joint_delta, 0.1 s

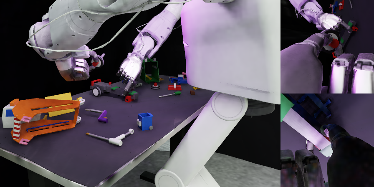R joints 103 -7 -53 72 -130 -25 9, 459 12 37, 34 -1 -94, 0 -100 1, 24, tips -38 -79 198, -35 -110 197, -18 -75 99, 1 -78 91, 19 -87 80. L joints 78 -81 -1 88 -16 44 -19, 390 281 207, -25 -95 -19, 52 3 -85, 14, tips -40 84 193, -39 106 194, -17 75 101, 3 76 93, 21 82 84. Camera -227 922 338, 54 -80 -26, -83 -56 0

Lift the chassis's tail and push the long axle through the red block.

R501497504494511493517476t500500500i500500500 L500500500500500500500486t500500500i500500500
